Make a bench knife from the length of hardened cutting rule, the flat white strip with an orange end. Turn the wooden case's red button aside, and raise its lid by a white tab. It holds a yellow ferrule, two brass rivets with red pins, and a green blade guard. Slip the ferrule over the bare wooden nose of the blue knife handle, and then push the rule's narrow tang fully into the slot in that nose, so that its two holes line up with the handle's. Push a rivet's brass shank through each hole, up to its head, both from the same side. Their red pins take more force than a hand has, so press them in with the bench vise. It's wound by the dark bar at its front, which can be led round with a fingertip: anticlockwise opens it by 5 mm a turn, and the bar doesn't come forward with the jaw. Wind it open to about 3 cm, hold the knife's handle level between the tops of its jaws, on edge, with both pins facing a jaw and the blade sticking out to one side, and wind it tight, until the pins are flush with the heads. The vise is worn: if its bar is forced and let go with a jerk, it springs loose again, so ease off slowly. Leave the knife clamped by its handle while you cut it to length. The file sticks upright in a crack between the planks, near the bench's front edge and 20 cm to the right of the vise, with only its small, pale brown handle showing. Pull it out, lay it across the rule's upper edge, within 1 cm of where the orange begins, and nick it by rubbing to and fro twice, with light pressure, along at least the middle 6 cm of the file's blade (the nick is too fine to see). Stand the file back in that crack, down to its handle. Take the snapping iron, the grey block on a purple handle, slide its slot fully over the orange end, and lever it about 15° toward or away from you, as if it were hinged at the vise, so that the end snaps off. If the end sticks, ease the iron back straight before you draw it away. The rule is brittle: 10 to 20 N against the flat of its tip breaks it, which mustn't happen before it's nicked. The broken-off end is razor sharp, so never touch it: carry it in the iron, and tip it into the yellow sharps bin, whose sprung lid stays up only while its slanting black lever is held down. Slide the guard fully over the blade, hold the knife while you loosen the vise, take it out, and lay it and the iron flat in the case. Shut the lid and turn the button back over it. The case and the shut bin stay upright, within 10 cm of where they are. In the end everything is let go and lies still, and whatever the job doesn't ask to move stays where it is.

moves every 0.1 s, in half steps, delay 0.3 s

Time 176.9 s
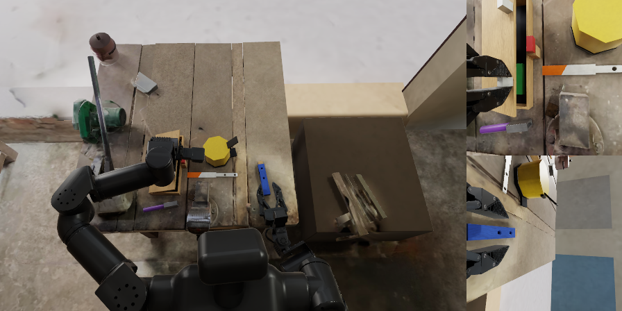C566 R534790349486521597599500514047e580759210 L436780358488599500499500400016e388702303

L447466501501498494500
L443472500499498494500
L441476502499496494500
L439484502501496494500
L437488502501496492500
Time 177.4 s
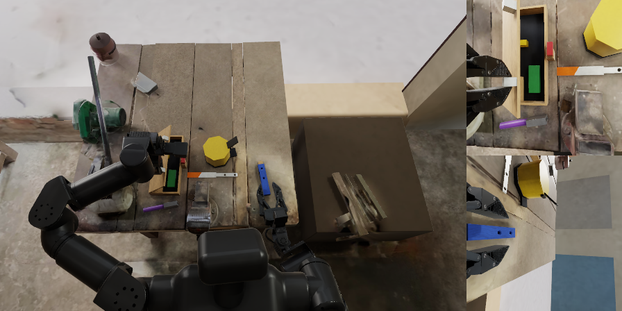C566 R534790349486521597599500514047e580759210 L425771358494600500498500400016e380699294

L439496500499496494500
L447500501501496496500
L458504500501498496500
L472504498
L478506499
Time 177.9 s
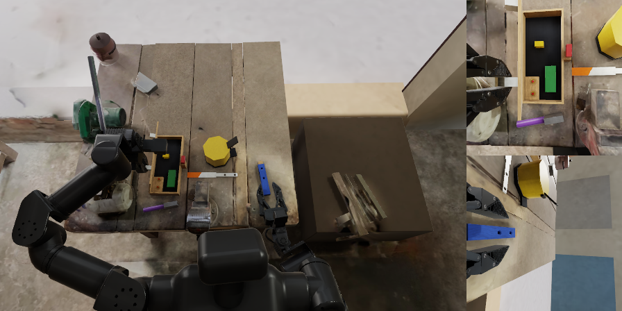C566 R534790349486521597599500514047e580759210 L412768359500600500498500400016e374698285

L480508499
L478508499498498498500
L478508499
L480508499
L482508500500498498500
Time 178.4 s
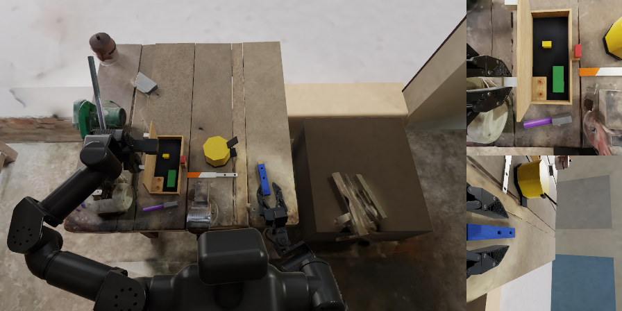C566 R534790349486521597599500514047e580759210 L406768359501600500498500400016e372699281

L482508498
L486508498
L492506499
L496504497
L498504498
